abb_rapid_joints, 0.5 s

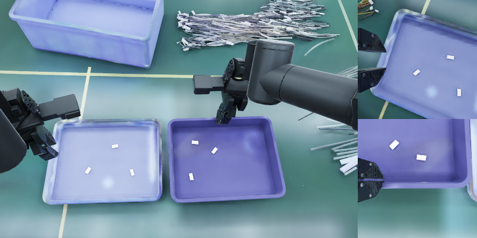R joints -97 -30 124 -75 -42 29 55, 514 -184 97, -12 11 -99, 99 3 -12, 4. L joints -77 62 -86 -124 11 80 -65, 399 296 168, 0 -1 -100, -94 -34 0, 29. Camera 160 -8 872, 42 -5 -91, -3 -100 4
T_ROB_R: MoveAbsJ [-96.7,-30.5,124.2,-75.2,-42.5,29.2,54.8], vmax, fine, tool0;
T_ROB_R: g_MoveTo 4.0;
T_ROB_L: MoveAbsJ [-77.3,62.4,-86.2,-123.7,11.2,80.1,-64.5], vmax, fine, tool0;
T_ROB_L: g_MoveTo 28.7;

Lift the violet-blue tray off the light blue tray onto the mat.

T_ROB_R: MoveAbsJ [-90.3,-27.9,124.7,-67.2,-41.4,25.1,54.1], vmax, fine, tool0;
T_ROB_R: g_MoveTo 29.9;
T_ROB_L: g_MoveTo 27.8;
